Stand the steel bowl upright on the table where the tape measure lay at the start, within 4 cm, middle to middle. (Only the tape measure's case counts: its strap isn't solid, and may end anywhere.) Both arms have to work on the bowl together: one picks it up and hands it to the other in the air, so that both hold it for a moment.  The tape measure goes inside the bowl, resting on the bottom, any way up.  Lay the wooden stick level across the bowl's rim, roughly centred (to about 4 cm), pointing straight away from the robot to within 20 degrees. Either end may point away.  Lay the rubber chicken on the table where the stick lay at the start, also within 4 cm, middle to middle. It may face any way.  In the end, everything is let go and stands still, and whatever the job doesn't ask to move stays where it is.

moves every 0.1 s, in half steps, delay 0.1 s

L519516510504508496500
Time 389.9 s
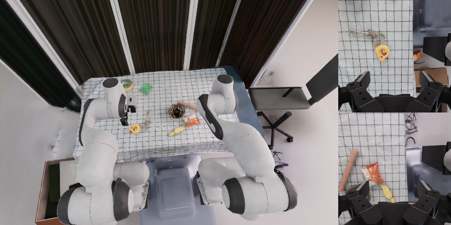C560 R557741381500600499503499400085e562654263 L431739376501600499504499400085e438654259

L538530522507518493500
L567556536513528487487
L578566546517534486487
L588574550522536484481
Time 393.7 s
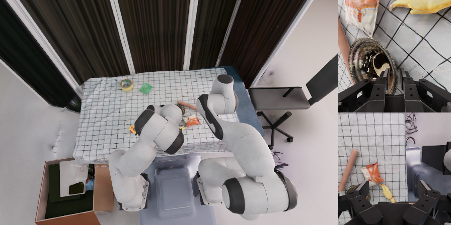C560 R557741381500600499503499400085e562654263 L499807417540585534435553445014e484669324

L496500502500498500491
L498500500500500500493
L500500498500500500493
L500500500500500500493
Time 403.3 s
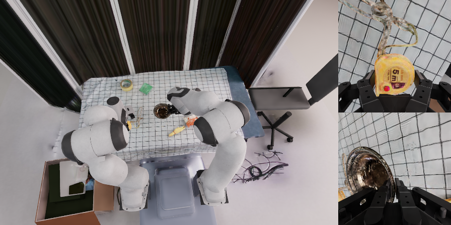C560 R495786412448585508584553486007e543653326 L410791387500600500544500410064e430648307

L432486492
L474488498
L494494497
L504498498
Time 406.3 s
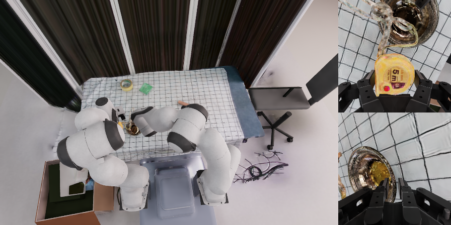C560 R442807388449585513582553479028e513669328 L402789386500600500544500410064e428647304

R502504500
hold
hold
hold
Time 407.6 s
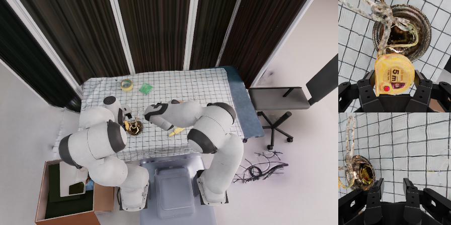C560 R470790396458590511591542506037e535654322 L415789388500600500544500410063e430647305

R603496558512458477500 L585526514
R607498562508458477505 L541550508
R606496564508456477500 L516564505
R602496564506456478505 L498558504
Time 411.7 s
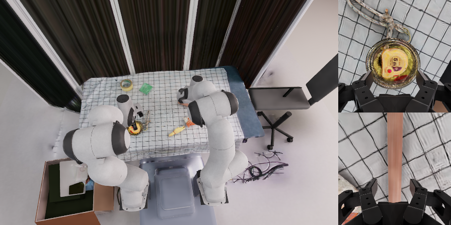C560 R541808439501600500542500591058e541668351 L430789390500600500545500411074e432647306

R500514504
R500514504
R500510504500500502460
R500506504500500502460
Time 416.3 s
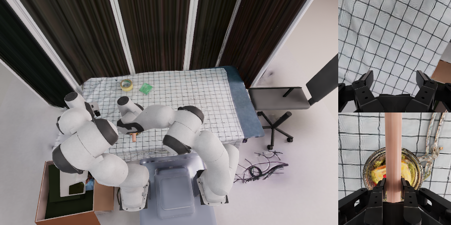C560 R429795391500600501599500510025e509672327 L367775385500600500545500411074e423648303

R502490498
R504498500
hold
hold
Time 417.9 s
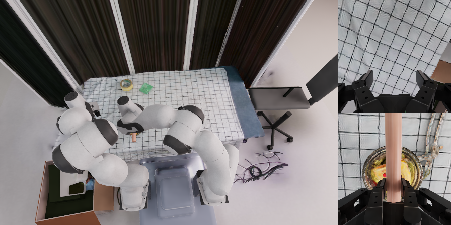C560 R430796390500600500599500510025e509672327 L367775385500600500545500411074e423648303

R496520504
R496508502
R496504502500500500527
R498506500498500500527
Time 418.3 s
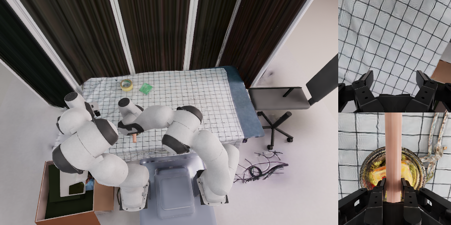C560 R430800391500600500599500510025e508673328 L367775385500600500545500411074e423648303

R498504502500500500527
R498504502500500500518
R496504502500500500509
R496504502
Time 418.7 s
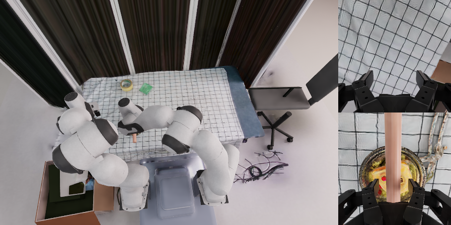C560 R430800391500600500599500510052e508673328 L367775385500600500545500411074e423648303

R498504502
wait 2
R498478502
R498454502
R524426498500510500500
R553418497500520500500
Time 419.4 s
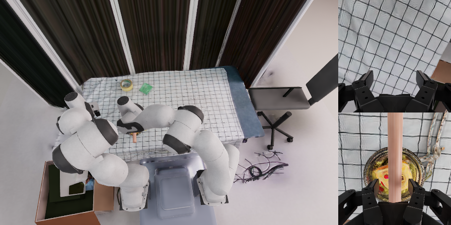C560 R430794391500600500600500509052e510671327 L367775385500600500545500411074e423648303

R595456495500534500500
R613494493500546500500
R623518492502548500506
R617510491502546500506
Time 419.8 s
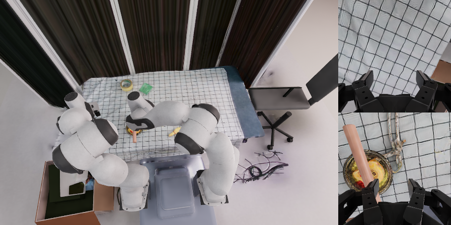C560 R450786390500600499598499481053e523660323 L367775385500600500545500411074e423648303

R617500491502546500507
R619502493502546500500
R621508493502546500500
R619506493502548500500
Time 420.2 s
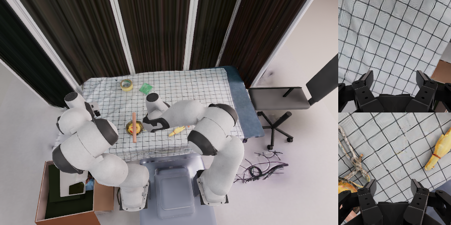C560 R478788389501600499583499444061e538652319 L367775385500600500545500411074e423648303

R617504495502548500505
R617506493502546500505
R603530494502540500505
R591550497502536500500
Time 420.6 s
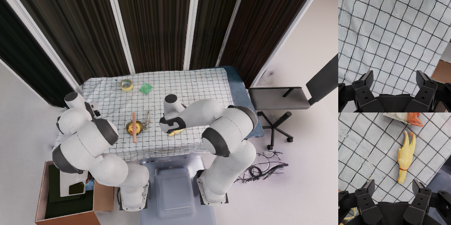C560 R503790387500600500559499419067e547650317 L367775385500600500545500411074e423648303

R548562499500520500500
R514560501500506500500
R492534503
R496512504
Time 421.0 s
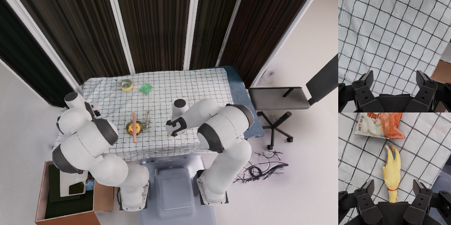C560 R510800387501600499551499414068e545651320 L367775385500600500545500411074e423648303

R500494504
R502496502
hold
hold
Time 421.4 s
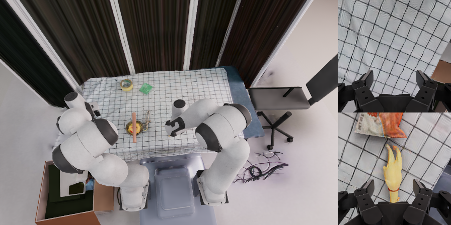C560 R510801387501600500551499414068e543651321 L367775385500600500545500411074e423648303

hold
R500506500
R498512500
R498514500
R496514502
R498514502
R498514502
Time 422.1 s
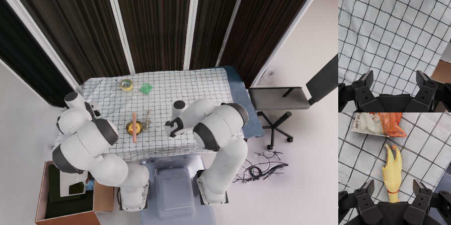C560 R509803387501600499551499414068e541652322 L367775385500600500545500411074e423648303

R498514502
R496514504
R498514504
R498514502
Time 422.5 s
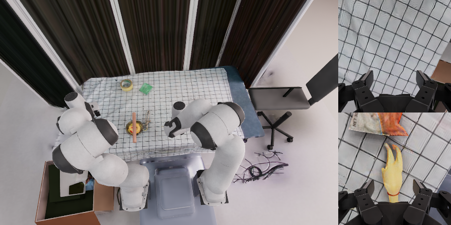C560 R509806387501600499551499414068e539653324 L367775385500600500545500411074e423648303

R498514502
R498512502
R500514502
R498514502
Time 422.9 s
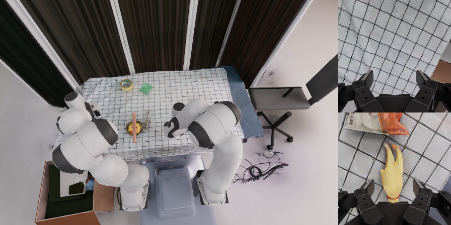C560 R509809387501600499551499414068e536655326 L367775385500600500545500411074e423648303

R498514502
R498510502502502502460
R498504502502502502460
R498500502500500500460
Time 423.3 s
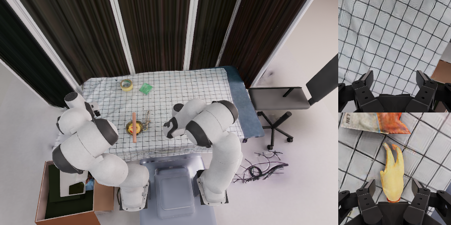C560 R509811387500600500550500414059e535656327 L367775385500600500545500411074e423648303

R498500500500500500460
R500500502500500500460
R500502500500500500465
R500502500500500500471
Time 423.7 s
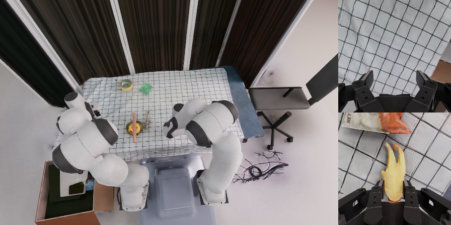C560 R509811387500600500551500414029e535656327 L367775385500600500545500411074e423648303

R500502500500500500471
R500476500500500500471
R500452500
R504412504
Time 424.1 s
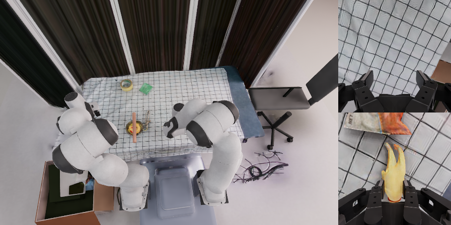C560 R509808387500600500551500414029e537655325 L367775385500600500545500411074e423648303

R511394511
R535420550
R554454584
R564492607
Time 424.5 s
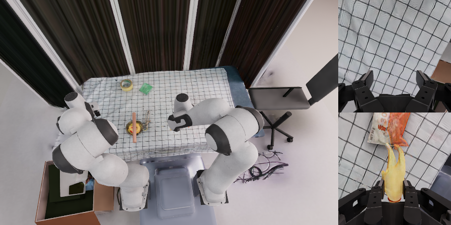C560 R514790394499600500551501414029e551649318 L367775385500600500545500411074e423648303

R556502606
R553502601
R558500604
R560502604
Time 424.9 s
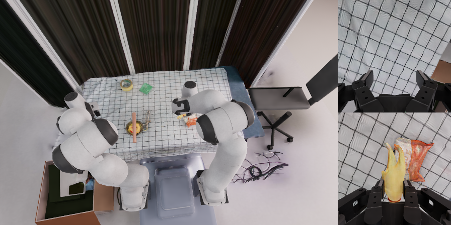C560 R527790416500600500551500414029e545653328 L367775385500600500545500411074e423648303

R558506606
R546538589
R533564571
R515574538
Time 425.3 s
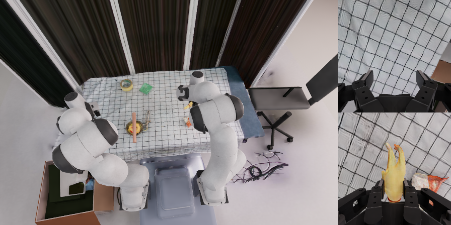C560 R539795436500600500551500414029e541661341 L367775385500600500545500411074e423648303

R502562518
R494524503
R496502502
R500494502
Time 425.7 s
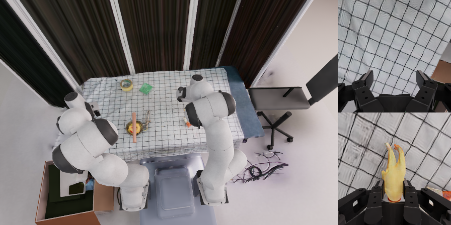C560 R540805439500600500551500414029e538668349 L367775385500600500545500411074e423648303

hold
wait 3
R498508502
R498520502
R500528502
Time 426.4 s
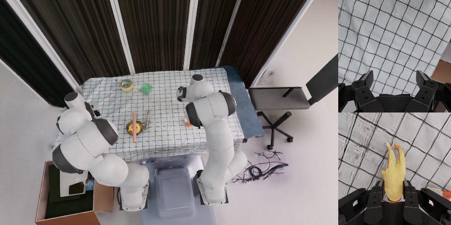C560 R540806439500600500551500414029e538668350 L367775385500600500545500411074e423648303

R502530504
R500518504
R498510504
R498504502500500500533
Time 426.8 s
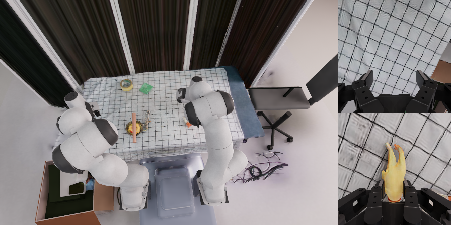C560 R540810439500600500551500414029e537671352 L367775385500600500545500411074e423648303

R500504502500500500533
R500502502500500500533
R500502502500500500524
R500502502500500500514
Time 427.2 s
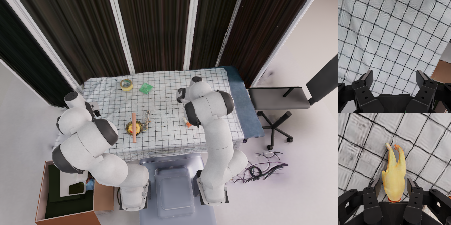C560 R540810439500600500551500414052e537671352 L367775385500600500545500411074e423648303

R500502502500500500505
hold
hold
hold
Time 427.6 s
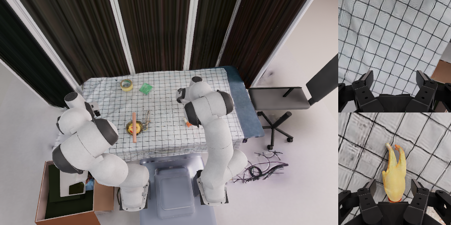C560 R540811439500600500551500414062e537671352 L367775385500600500545500411074e423648303

hold
R500478500
R500456500
R502418498500500500508
R503400494500500498508
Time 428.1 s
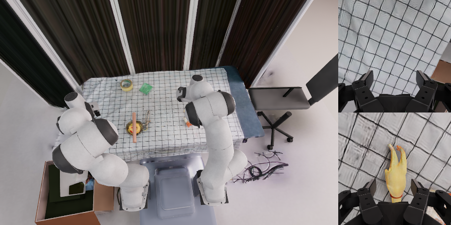C560 R540805440499600500551500414063e539668349 L367775385500600500545500411074e423648303

R501394492500500498514
R501400492498500498510
R503422494498502500512
R504440496498502498506
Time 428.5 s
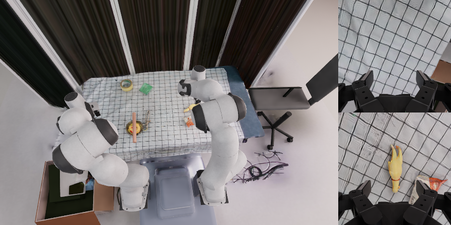C560 R540783440499600500551500414081e544659339 L367775385500600500545500411074e423648303

R502474498
R498494496
R500504496
hold
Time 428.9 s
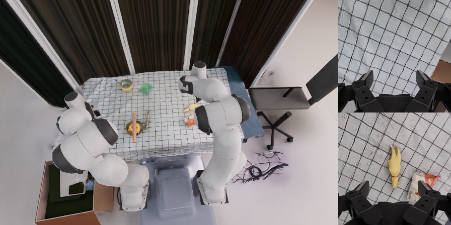C560 R540778440500600499551499414085e546657336 L367775385500600500545500411074e423648303

hold
hold
hold
hold
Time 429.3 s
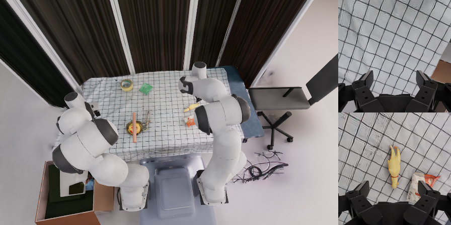C560 R540778440500600499551499414085e546657336 L367775385500600500545500411074e423648303

hold
hold
hold
hold
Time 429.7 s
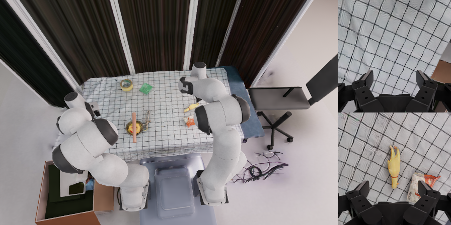C560 R540778440501600499551499414085e546657336 L367775385500600500545500411074e423648303

hold
hold
hold
hold
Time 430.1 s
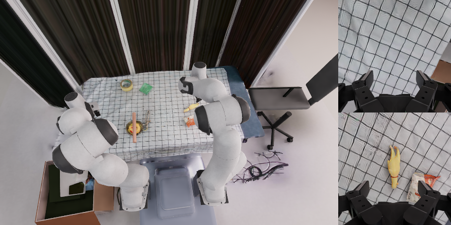C560 R540778439501600500551499414085e546657336 L367775385500600500545500411074e423648303

done
